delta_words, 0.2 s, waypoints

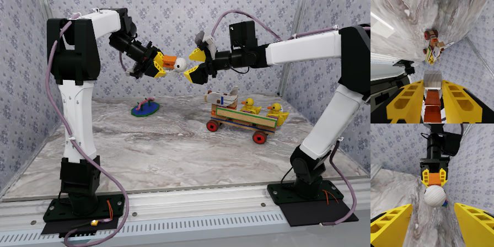R 18 212 754, -92 22 31, 21 -39 90, 76. L -78 237 792, 81 58 7, 21 -40 89, 29. Camera 510, 0 50 87, 100 0 0

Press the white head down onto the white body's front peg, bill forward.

R left 1 up 4 away 1 tipleft 1 L near 1 tipaway 0 close 29
